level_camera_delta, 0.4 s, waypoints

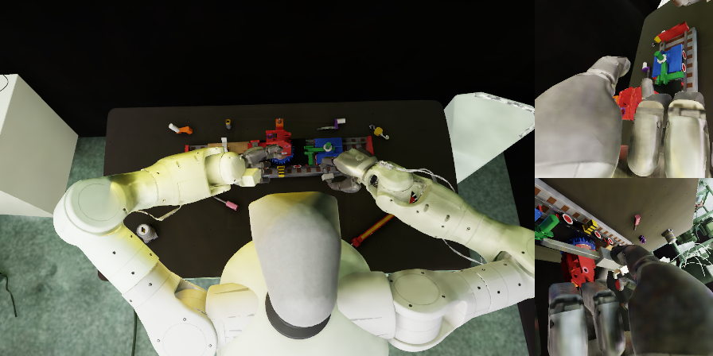R 151 1080 367, -49 87 -3, 20 7 -98, 11, tips -28 -87 194, -25 -103 195, -15 -76 99, 4 -80 92, 22 -87 79. L 19 1048 429, 94 10 34, -10 99 -3, 27, tips -34 86 194, -32 120 193, -12 79 97, 5 80 91, 24 86 80. Camera 1301, -1 95 32, 100 1 0

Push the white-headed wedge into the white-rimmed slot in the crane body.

R452475541501486498492m500500500r500500500 L500500500500500500502t500500500i500499500m500500500
